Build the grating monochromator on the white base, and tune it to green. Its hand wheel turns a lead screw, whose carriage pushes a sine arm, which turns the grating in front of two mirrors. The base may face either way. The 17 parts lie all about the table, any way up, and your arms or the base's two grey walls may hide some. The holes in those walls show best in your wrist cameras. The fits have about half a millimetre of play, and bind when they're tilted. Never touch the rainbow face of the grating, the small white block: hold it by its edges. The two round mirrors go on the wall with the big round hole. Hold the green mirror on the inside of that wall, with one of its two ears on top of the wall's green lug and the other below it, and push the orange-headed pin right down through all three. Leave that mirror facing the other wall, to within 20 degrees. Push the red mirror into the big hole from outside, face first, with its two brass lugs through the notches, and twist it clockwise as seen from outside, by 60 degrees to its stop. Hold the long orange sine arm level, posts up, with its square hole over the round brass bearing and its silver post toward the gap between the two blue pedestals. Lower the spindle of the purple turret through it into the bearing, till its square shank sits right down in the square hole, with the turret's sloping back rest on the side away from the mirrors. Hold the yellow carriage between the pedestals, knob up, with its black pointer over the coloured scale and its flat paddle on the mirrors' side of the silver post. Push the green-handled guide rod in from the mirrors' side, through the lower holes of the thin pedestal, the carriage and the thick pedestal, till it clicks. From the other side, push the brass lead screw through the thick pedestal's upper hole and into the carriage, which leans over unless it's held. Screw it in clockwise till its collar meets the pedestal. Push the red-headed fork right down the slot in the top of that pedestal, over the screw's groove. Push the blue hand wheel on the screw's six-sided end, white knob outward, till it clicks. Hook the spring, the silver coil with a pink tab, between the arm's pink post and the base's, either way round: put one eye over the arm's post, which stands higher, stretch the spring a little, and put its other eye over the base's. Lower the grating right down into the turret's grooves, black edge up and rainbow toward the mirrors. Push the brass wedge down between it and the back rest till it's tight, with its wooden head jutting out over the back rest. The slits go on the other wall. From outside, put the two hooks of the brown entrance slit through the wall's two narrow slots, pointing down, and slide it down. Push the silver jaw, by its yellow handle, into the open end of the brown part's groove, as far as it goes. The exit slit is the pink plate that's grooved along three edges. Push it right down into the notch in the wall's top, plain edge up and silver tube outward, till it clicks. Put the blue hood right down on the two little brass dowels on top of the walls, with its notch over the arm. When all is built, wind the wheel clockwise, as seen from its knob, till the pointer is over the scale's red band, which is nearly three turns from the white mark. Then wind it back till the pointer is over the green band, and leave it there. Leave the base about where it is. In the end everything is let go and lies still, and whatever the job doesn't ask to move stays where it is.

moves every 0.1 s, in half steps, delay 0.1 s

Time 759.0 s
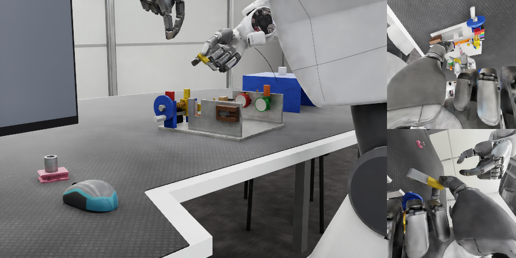C511 R502507549456515412545419464010e612450594 L485496529496600508512492599023e489402444

R513498487514484511493 L480496480493480487500e489520469
R511498486516482510493 L480496480494480486500e487522465
R511498486514482509493 L482498479494482486500
R511496486513484510493 L482498479493482487500
R513496487514484511493 L480496480493480487500
